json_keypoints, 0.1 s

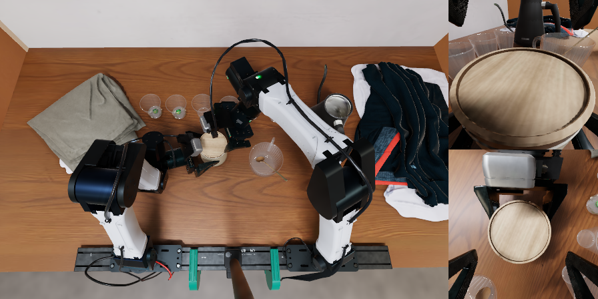R 335 34 130, -16 47 -87, 94 33 1, 95. L 319 70 53, 32 -92 -21, -94 -33 1, 88. Camera 60 32 786, 33 -1 -94, 0 -100 0
{"right": {"points": [354.1, -23.2, 233.8, 280.7, 14.7, 129.4, 389.8, 52.4, 130.2]}, "left": {"points": [280.0, 180.7, 78.0, 267.7, 52.0, 53.0, 369.9, 88.0, 52.1]}}

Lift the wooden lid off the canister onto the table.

{"right": {"points": [347.4, -16.7, 226.2, 274.1, 21.2, 121.8, 383.2, 58.9, 122.6]}, "left": {"points": [280.0, 180.7, 78.0, 271.5, 53.4, 52.9, 366.1, 86.6, 52.2]}}
